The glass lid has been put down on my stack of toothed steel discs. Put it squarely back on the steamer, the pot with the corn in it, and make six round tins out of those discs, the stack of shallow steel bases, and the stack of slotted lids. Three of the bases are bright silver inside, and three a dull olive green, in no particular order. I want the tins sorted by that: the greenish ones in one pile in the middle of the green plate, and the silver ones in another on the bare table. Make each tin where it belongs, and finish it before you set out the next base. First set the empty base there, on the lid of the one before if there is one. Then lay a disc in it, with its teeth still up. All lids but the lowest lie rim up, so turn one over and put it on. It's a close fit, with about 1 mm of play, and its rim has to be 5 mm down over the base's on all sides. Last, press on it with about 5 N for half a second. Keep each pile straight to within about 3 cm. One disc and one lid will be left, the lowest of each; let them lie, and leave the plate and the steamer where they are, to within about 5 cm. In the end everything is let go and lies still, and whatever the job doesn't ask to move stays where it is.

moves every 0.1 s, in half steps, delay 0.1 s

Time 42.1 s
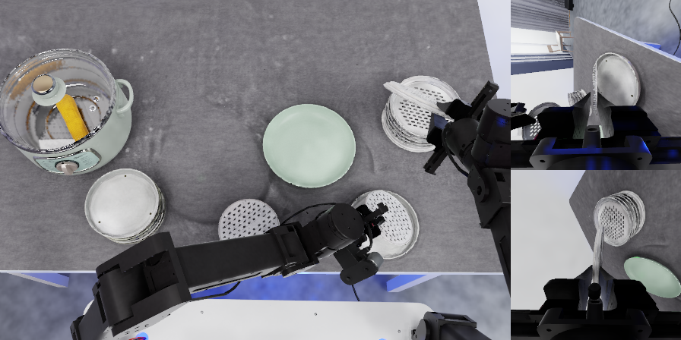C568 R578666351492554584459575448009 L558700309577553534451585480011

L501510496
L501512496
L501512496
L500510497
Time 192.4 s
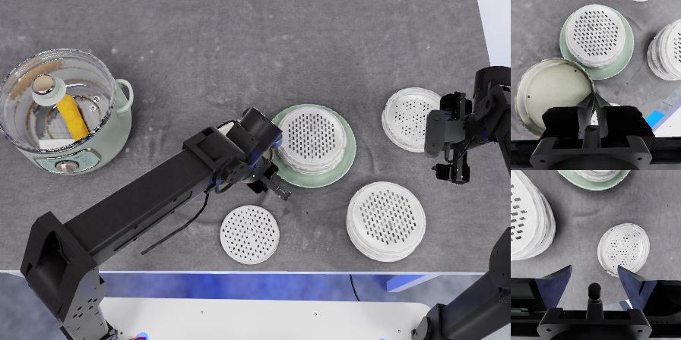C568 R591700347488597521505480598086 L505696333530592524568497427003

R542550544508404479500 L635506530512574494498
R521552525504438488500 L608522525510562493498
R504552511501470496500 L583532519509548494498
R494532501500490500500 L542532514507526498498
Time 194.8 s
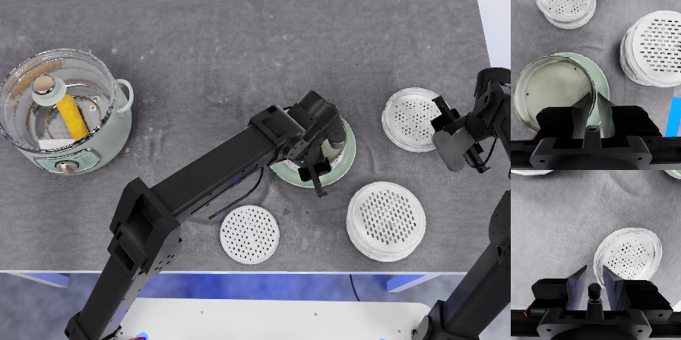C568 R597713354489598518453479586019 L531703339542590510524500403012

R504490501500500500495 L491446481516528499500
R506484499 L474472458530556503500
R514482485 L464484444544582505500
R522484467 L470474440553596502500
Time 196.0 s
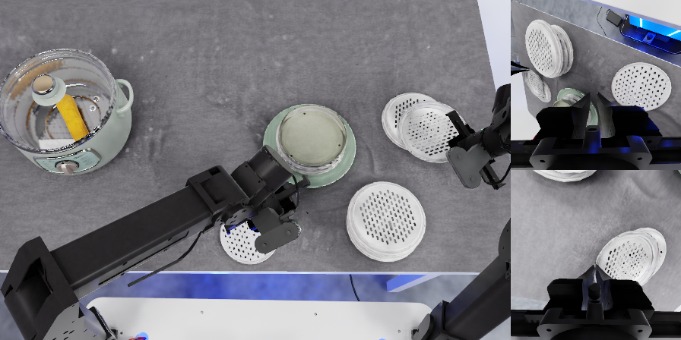C568 R602712345489598517453479586003 L512695312544589513417546469012

R502498504 L508484499504506495500
R502498504 L507486498502502494500
R500498503 L507486498502502494500
L507486498502502494500
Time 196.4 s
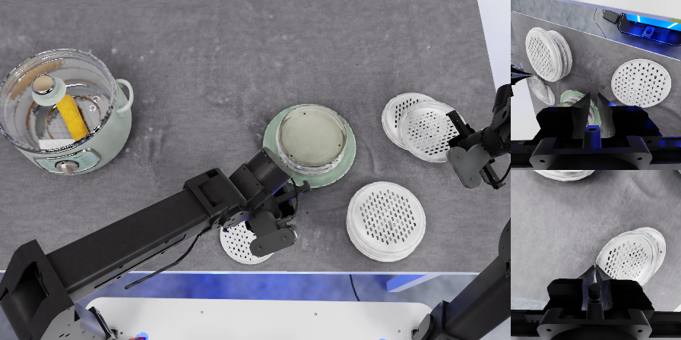C568 R602712345488598518453479586003 L511695311544589514415546475012

L507488498
L505494496
L502496497
hold
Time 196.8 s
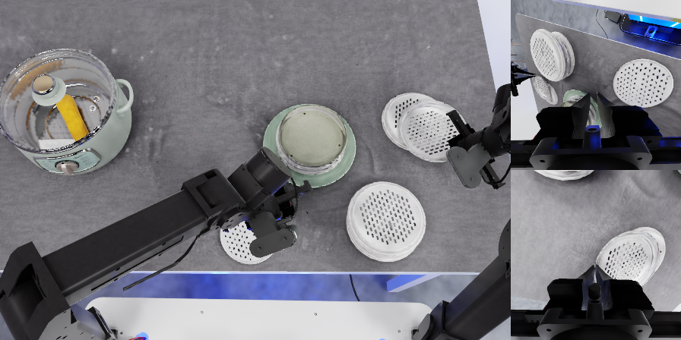C568 R602712345488598518453479586003 L512693311546588514416548476012

hold
hold
hold
R500494500501500498540 L518520506500500500540
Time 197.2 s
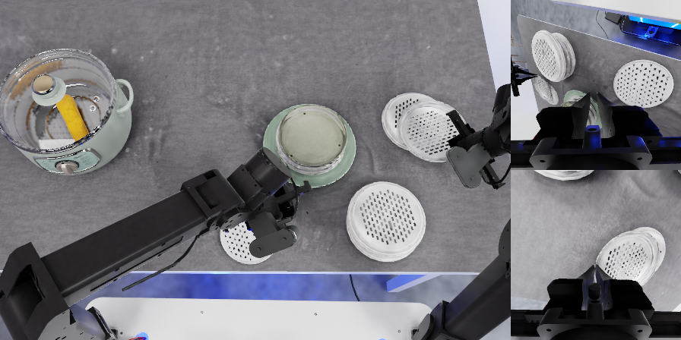C568 R602712345488598518453479586003 L512693311546588514416548476012

R500488500501500498540 L535542513500500500540
R501480498526500515540 L540560513499500502540
R502474494553500529540 L535560513500498500540
R502472504573500539540 L520546510501498498532
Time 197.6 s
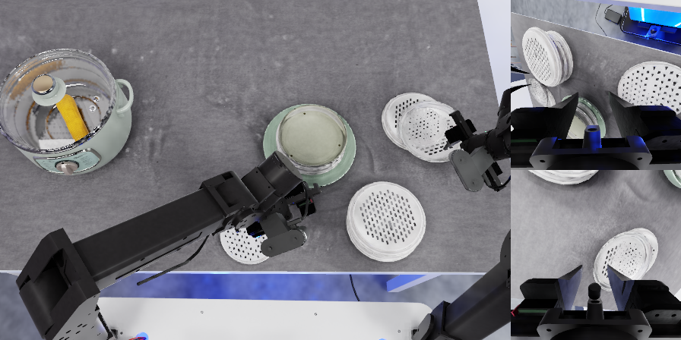C568 R602710344483595527455468583054 L517701312546588513415548476064

R496472519581498542526 L506534505501498498517
R491482528582498541510 L500518503
R490488530579498538500 L500508503
R495490524551500522500 L500504503
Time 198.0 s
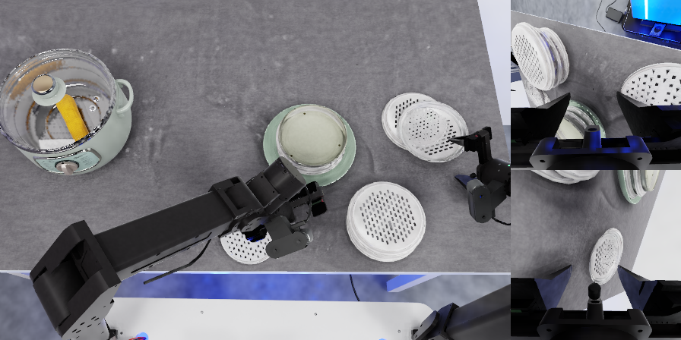C568 R602708344462564566471424558086 L519706313547587513416549476087

R501488516524500508500 L499504502
R503494510506502502500 L499504502
L499504502
hold
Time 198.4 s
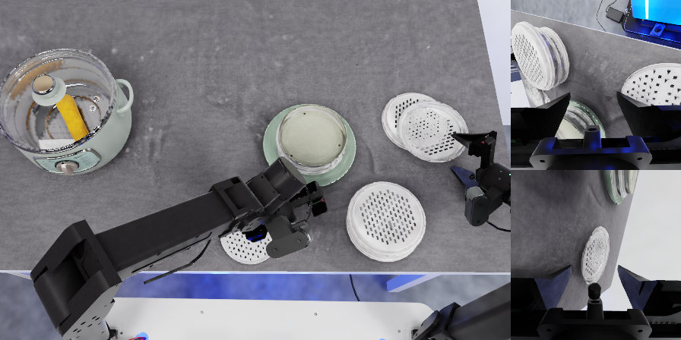C568 R601706347458550576476413544086 L519707313547587513416549476087

hold
hold
hold
hold
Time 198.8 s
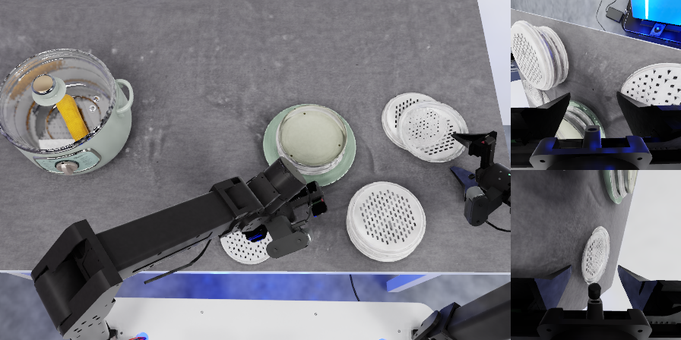C568 R601706347458550576477413544086 L519707313547587513416548476087

hold
R500502500
R500506500
R500508500
R500506500
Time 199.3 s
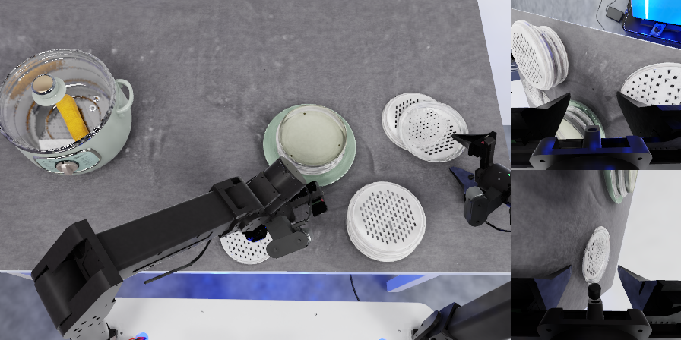C568 R601707347458550576477413545086 L519707313547588513416548476087

R500506500
R500506500
R500508500
R501512498
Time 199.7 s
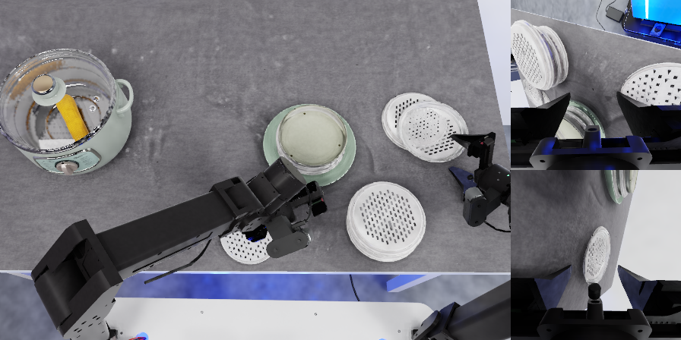C568 R601707347457549576477413543086 L519707313547587513416548476087

R500500500500500500500
hold
hold
hold
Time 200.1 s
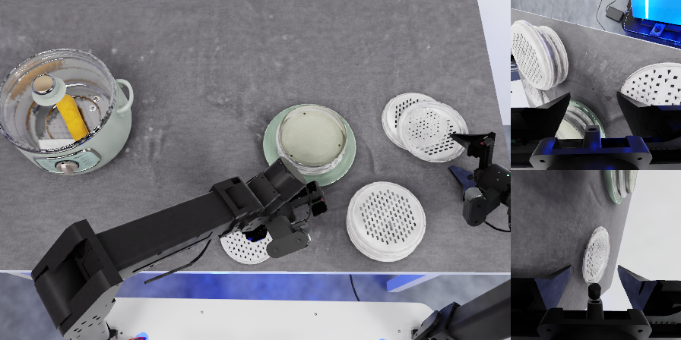C568 R601707348457548576477412542086 L519707313547587513416548476087

R493502510 L490498497
R486504522494502498500 L479498495
R486502529 L473496493
R491502528 L475496494
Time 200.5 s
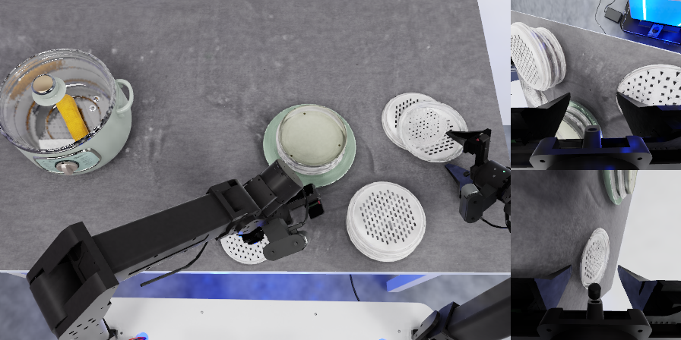C568 R599707350456549575477413544086 L517707312546588513416548475087

R495502521 L475496494
R496502515 L473498493
R500502510 L474496491
R502502507 L474496491
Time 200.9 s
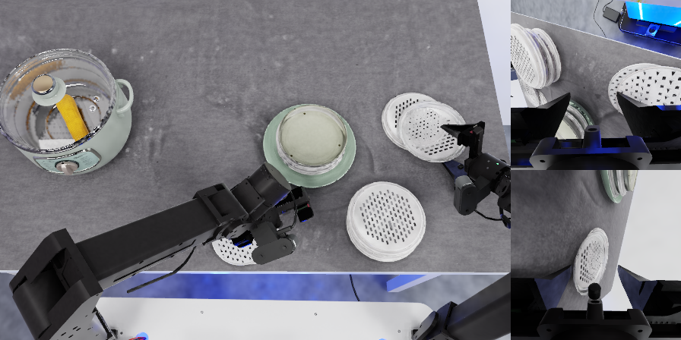C568 R597707353457550575477414545086 L512707311546588514416548475087

R503502502 L483482493501502496500
R503502502 L489468494502502491500
R503502502 L449460482507502470500
R503502502 L407460468512502454500
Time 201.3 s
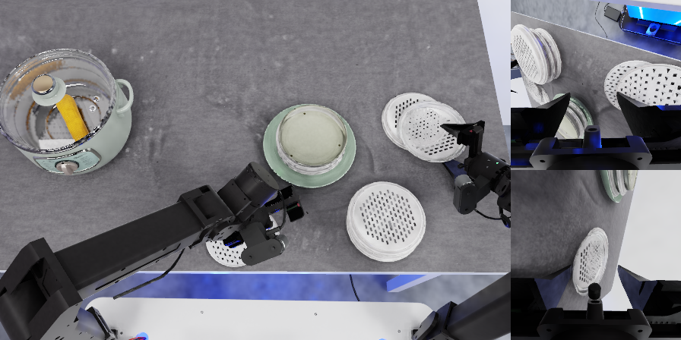C568 R597707353457550575477414545086 L507704310550585516418552476087

L370466461517504440500
L361470459521504431500
L393492463518506449500
L434504471514510468500
